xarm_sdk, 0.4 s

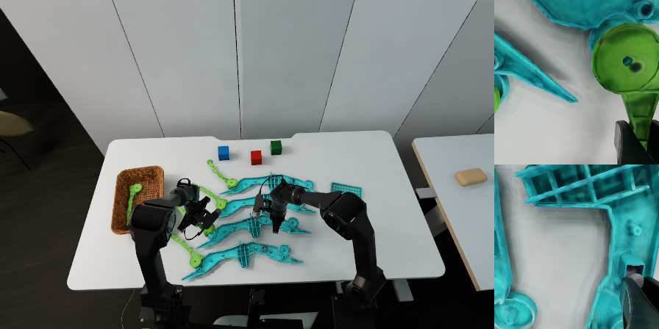R 290 -77 39, 0 0 -100, 97 -25 0, 9. L 292 238 53, -6 5 -100, -79 60 8, 14. Camera -147 49 1095, 56 -2 -83, -6 -100 -2
right.set_servo_cartesian([290.1, -77.2, 39.4, -180.0, 0.1, 75.7])
right.set_gripper_position(74)
left.set_servo_cartesian([291.8, 238.3, 53.2, 175.5, 0.1, -127.2])
left.set_gripper_position(121)

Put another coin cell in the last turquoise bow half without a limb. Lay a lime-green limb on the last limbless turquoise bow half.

right.set_servo_cartesian([290.9, -76.2, 33.9, -180.0, 0.1, 75.4])
right.set_gripper_position(0)
left.set_servo_cartesian([291.8, 238.3, 53.2, 175.4, 0.2, -127.2])
left.set_gripper_position(0)
